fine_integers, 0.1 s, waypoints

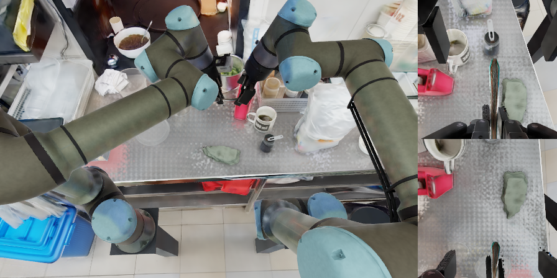R 366 -78 317, 7 34 -94, -98 21 0, 87. L 379 -19 274, -8 -33 -94, -97 23 0, 12. Camera -140 19 920, 49 1 -87, -3 -100 -2
36586,-7825,31729,-17857,22194,3189,8745,37886,-1913,27447,17742,-22353,3136,1211

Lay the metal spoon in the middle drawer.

36418,-8557,34063,-17815,22206,3195,8760,37890,-1886,27461,17752,-22328,3137,0
